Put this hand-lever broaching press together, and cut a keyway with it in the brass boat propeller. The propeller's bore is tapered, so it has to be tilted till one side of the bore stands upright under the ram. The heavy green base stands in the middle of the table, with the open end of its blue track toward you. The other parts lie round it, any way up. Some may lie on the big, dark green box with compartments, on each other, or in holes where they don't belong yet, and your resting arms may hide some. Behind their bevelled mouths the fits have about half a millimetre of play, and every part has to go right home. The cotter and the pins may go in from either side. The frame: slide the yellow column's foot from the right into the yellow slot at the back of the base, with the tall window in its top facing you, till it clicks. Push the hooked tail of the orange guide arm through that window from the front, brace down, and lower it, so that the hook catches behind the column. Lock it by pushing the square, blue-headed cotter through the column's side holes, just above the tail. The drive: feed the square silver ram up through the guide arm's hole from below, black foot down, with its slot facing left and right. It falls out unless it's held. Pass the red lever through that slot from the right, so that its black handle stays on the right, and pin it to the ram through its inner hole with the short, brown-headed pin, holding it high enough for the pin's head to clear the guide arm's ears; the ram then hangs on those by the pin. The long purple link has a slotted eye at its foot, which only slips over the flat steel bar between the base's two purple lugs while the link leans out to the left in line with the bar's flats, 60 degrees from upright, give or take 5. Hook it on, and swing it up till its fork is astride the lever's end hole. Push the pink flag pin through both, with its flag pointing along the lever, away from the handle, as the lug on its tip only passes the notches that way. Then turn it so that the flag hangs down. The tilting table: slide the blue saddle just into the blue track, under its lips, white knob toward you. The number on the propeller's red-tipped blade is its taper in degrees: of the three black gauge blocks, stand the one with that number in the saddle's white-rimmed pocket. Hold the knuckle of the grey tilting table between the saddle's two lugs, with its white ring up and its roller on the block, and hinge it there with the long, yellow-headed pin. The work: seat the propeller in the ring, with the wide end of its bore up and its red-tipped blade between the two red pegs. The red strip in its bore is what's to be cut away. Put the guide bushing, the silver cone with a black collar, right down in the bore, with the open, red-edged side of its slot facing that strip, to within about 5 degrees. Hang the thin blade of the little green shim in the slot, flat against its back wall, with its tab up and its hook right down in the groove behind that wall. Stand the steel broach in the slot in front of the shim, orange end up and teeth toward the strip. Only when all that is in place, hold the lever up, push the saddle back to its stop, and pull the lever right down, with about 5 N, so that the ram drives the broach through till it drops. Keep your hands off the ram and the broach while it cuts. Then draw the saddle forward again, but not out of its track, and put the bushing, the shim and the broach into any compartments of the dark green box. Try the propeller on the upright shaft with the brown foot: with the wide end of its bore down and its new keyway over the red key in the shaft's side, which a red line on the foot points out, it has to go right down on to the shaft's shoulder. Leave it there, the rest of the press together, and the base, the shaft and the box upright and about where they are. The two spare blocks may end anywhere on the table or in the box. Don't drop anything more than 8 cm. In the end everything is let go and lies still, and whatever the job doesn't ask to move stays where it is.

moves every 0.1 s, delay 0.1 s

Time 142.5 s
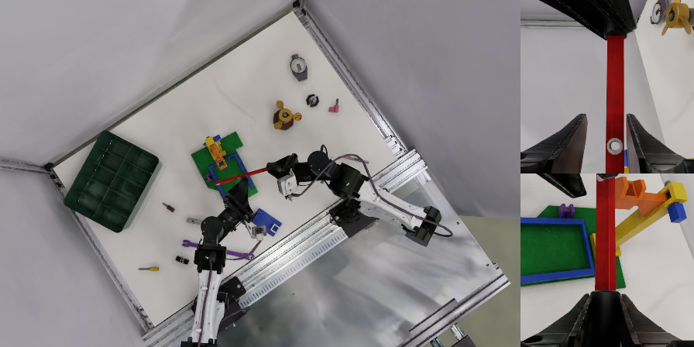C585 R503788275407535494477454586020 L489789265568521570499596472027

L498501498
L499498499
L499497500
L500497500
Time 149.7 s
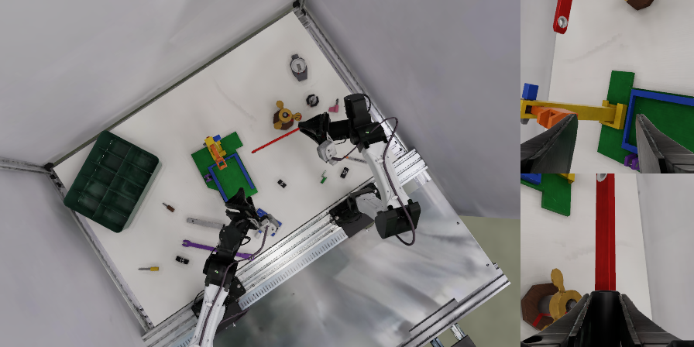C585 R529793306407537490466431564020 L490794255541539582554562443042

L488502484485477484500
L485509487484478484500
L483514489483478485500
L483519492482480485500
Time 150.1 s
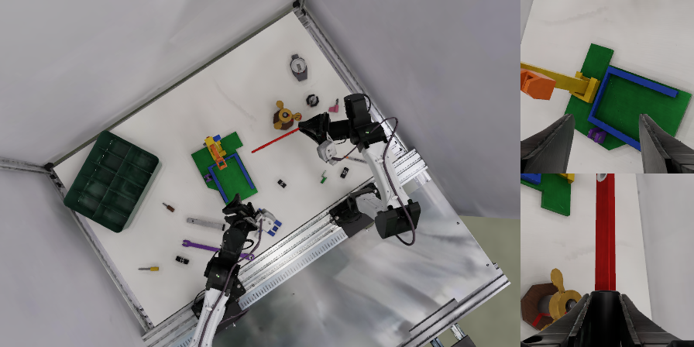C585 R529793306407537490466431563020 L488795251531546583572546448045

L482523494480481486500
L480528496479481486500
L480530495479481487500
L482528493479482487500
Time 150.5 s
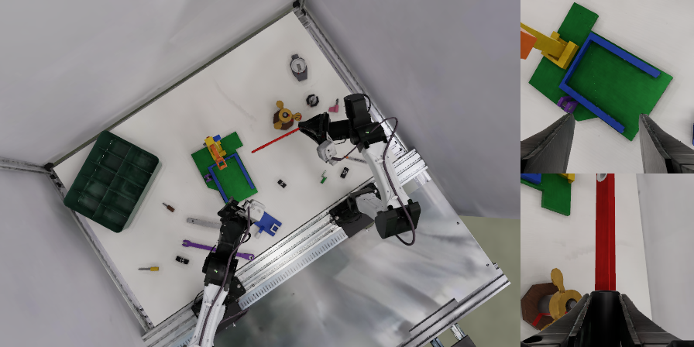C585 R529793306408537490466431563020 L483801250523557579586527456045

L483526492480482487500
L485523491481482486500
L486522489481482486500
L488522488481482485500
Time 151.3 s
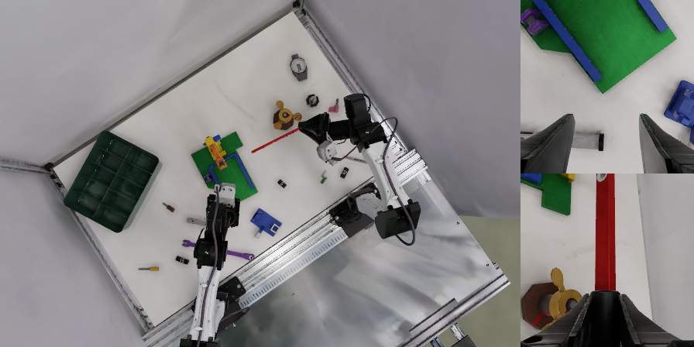C585 R529793306408537490465431563020 L473816247511578562599496488045

L490517486482480486500
L491515485482479486500
L492514484482479486500
L492514483482479487500
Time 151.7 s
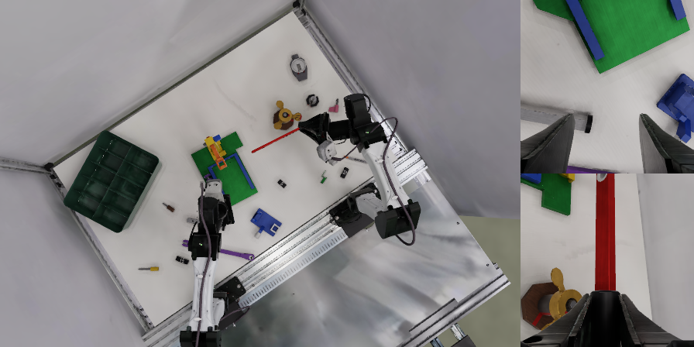C585 R529793306408537490465431563020 L469821246509585552598484510045

L492514483482479487500
L493513482482479487500
L494511482482479487500
L494510482482478487500
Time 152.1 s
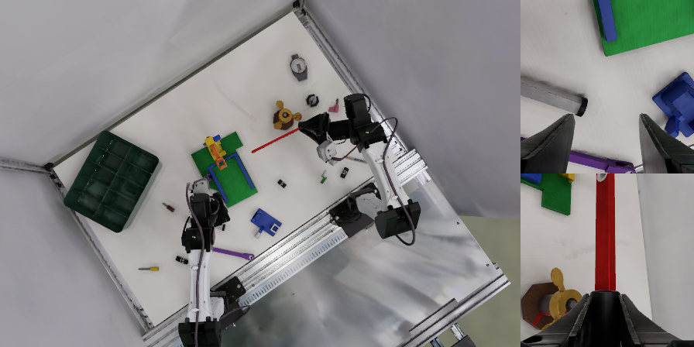C585 R529793306408537490465431563020 L466825243508591540592477532045

L495509482482478488500
L495509481482478488500
L496508481482478488500
L496507481482477488500
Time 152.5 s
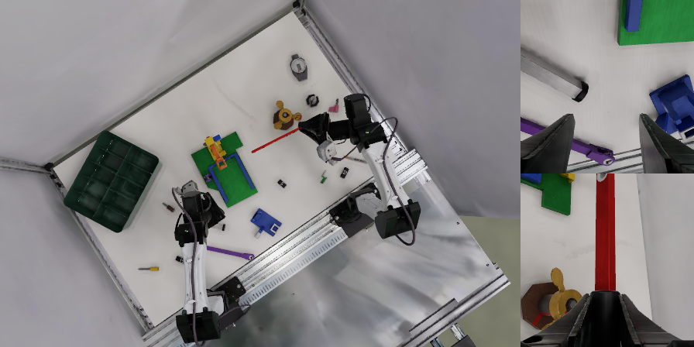C585 R529793306408537490465431563020 L463828241509595529580475554045

L496506481482477488500
L497505481481477488500
L497505480481477488500
L498504480481477489500
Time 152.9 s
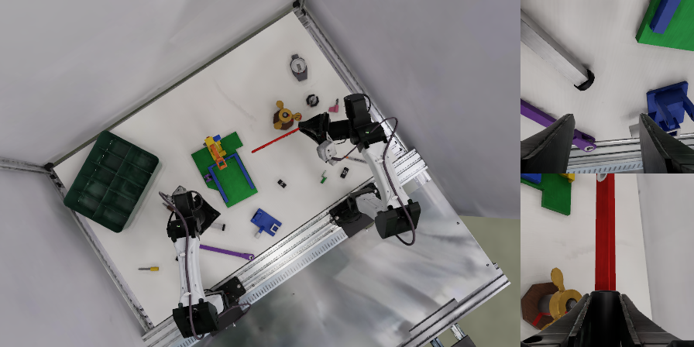C585 R529793306408537490465431563020 L459831239513597519564478573045

L499503479481476489500
L499502479480476489500
L499501480480476489500
L500502480480477489500
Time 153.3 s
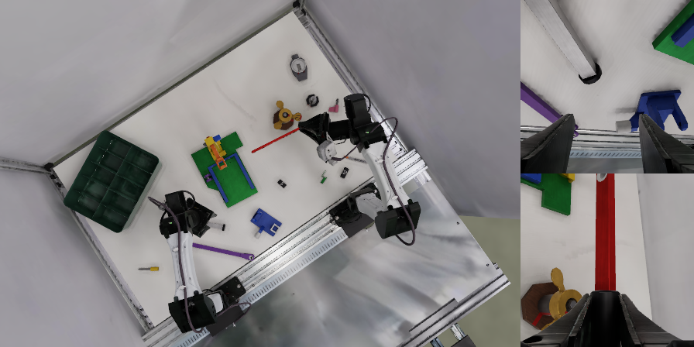C585 R529793306408537490465431563020 L456833237517598509544484588045

L501502480480477489500
L505506482484483491500
L508509485487489492500
L510510487491494494500
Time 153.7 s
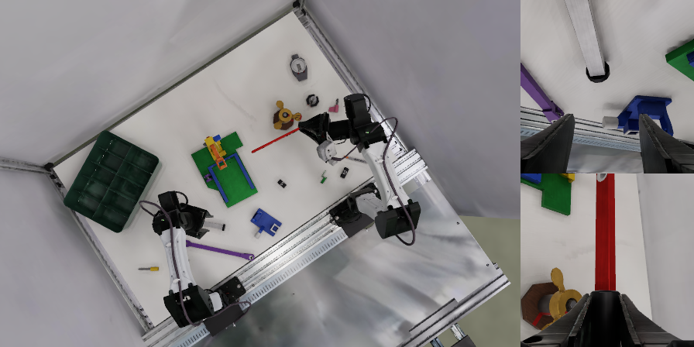C585 R529793306408537490465431563020 L454836235522598501525493596045

L511512487492496494500
L510513486493497495500
L509512488493498496500
L509512489494499496500
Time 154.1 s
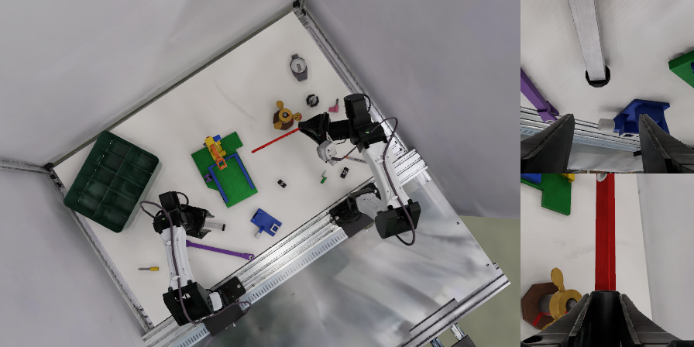C585 R529793306408537490465431563020 L454839234523597499522495598045

L509512489494499496500
L509511488494499496500
L508508487494499496500
L508505488494499496500
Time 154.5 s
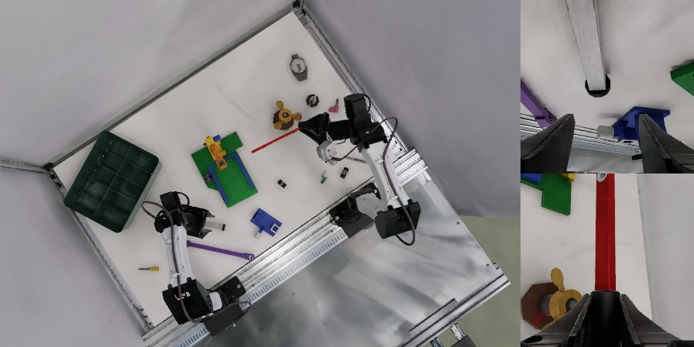C585 R529793306408537490465431563020 L455841234524597499521496598045

L508503488494499496500
L508502488494499496500
L508502487494500496500
L508502487494500496500
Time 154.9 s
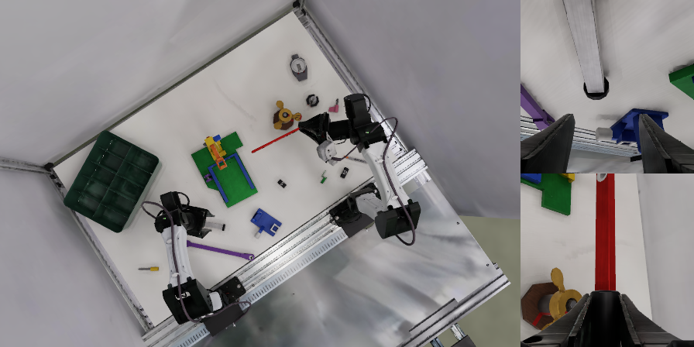C585 R529793306408537490465431563020 L455842235523597500520495598045

L508502488494500496500
L507501489495500497500
L505500491496500497500
L503499494497500498500
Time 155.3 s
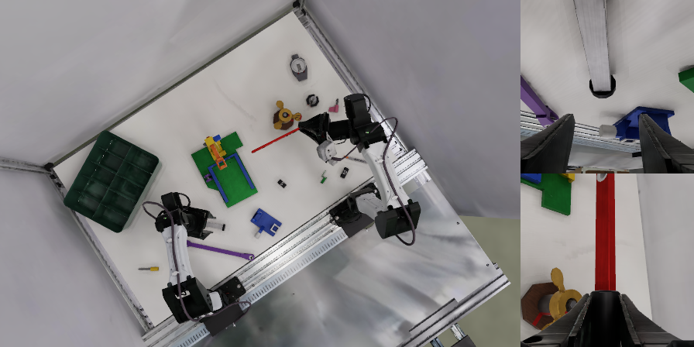C585 R529793306408537490465431563020 L456843233526596496520498598045

L501498497
hold
hold
L499499502
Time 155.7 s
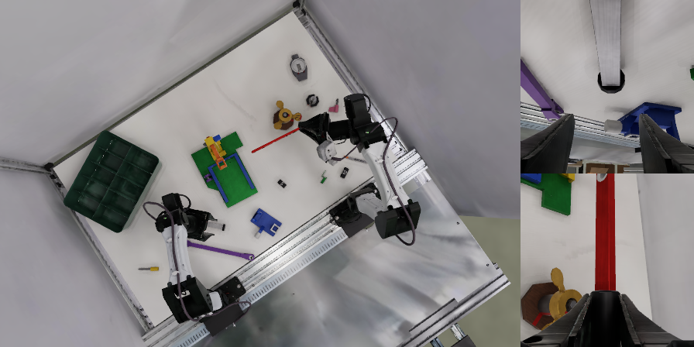C585 R529793306408537490465431563020 L457843231528596494520501598045

L499499503
L498499503
L499500503
L499499503
L498499503
L498499503
L499499503
L499499502
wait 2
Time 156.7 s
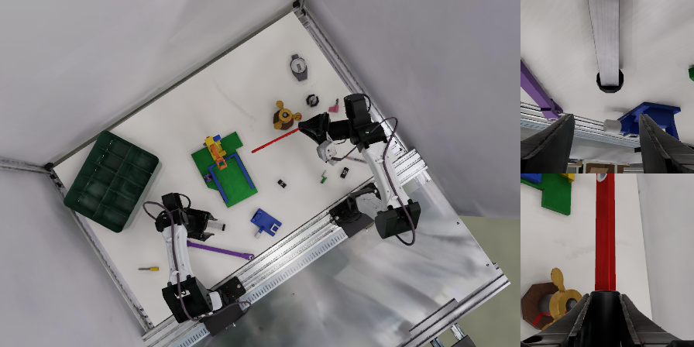C585 R529793306408537490465431563020 L457843231528596494520501598045

hold
L501510501
L502518501501500501500
L503520501
L504523498
L505522498
L505521498
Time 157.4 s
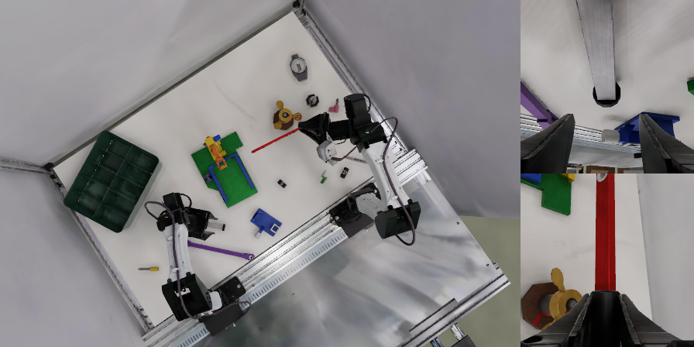C585 R529793306408537490465431563020 L457846232527596495520500598045

L504517498
L504516498
L504515498
L505516496
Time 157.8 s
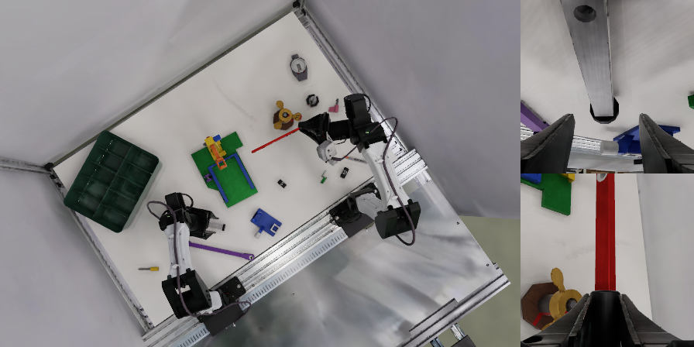C585 R529793306408537490465431563020 L457850232527596496520499598045

L505516495
L505515495
L504512496
L504509496
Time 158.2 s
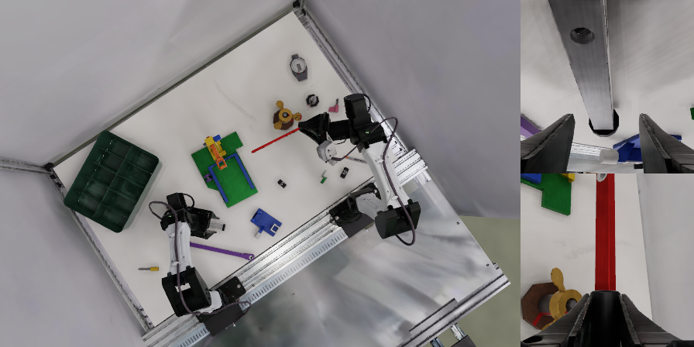C585 R529793306408537490465431563020 L458853232527596496520499598045

L504507496
L504506495
L504506495
L504506494
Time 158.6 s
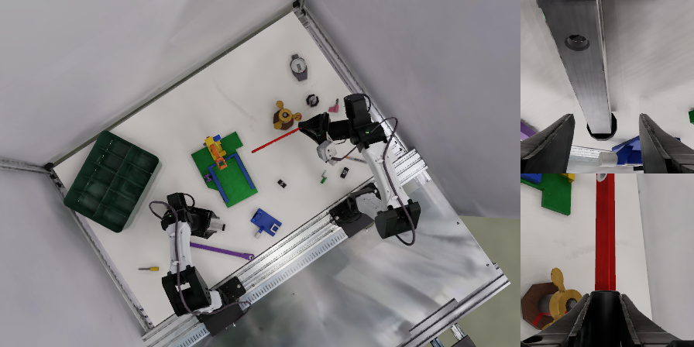C585 R529793306408537490465431563020 L458853232527596496520499598045

L503505495
L502503497
hold
hold
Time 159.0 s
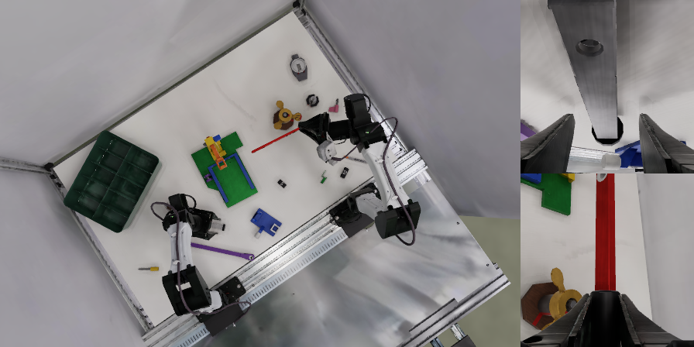C585 R529793306408537490465431563020 L459855231527596495520500598045

L500500500500499500460
L500500500500499500460
L500500500500500500465
L500500500500500500485
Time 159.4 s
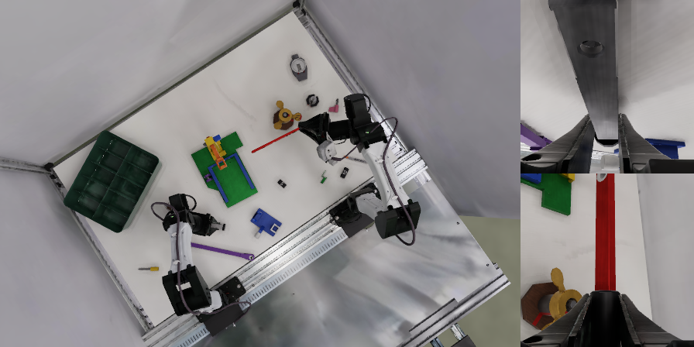C585 R529793306408537490465431563020 L459855231527596495519500598016

L500500500500500500485
L500500500500500500485
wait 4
L497495502502501502490
L493489505503502504490
L494478505503503504490
L494468504503503504490
L496463505505506507490
L498462505507509510490
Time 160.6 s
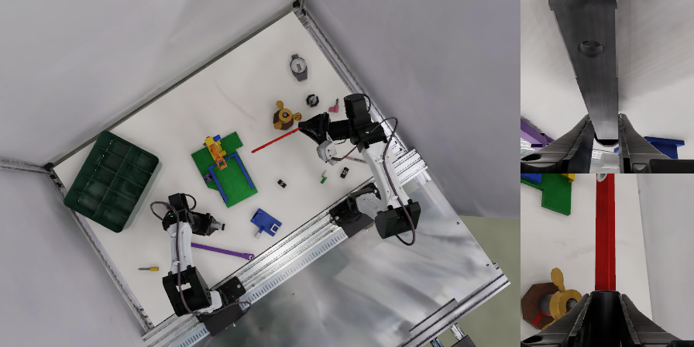C585 R529793306408537490465431563020 L458853232525597495519500598016

L500473502508514514490
L501484500508517517490
L498487503509518519490
L497488504510519520490
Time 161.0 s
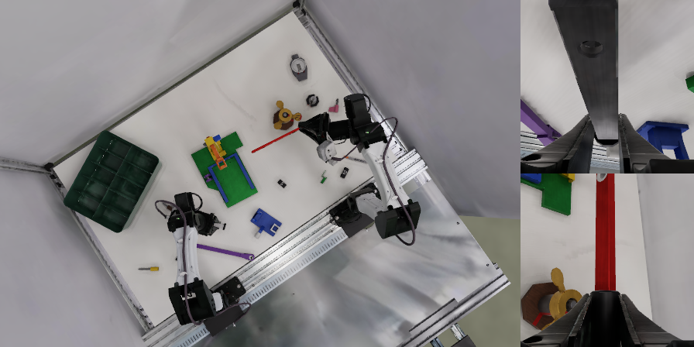C585 R529793306408537490465431564020 L461847233515599499531496595016

L495485508512518521490
L494483511514518522490
L494480513515518522490
L493479515516517522490
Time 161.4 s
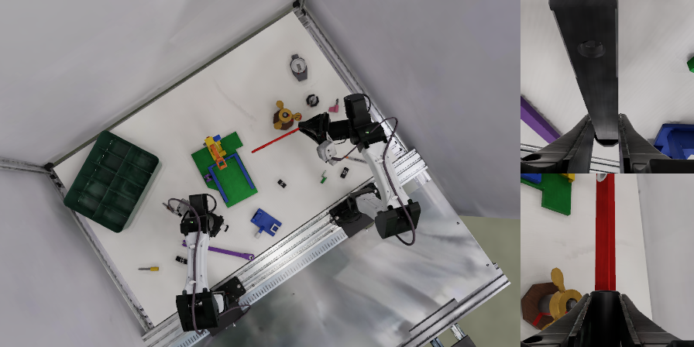C585 R529793306408537490465431564020 L463845232500600505548496588016

L493477516517516522490
L494475517517516523490
L495472518518515523490
L496469519519515523490
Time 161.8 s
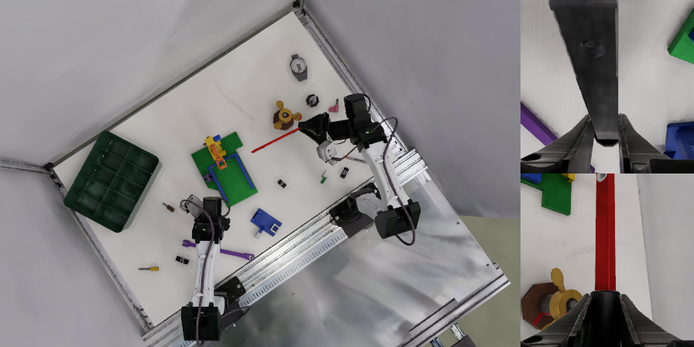C585 R529793306408537490465431564020 L465841234485597518563495577016

L496466519520514522490
L497464519521513522490
L498460520522512522490
L499458519523511522490
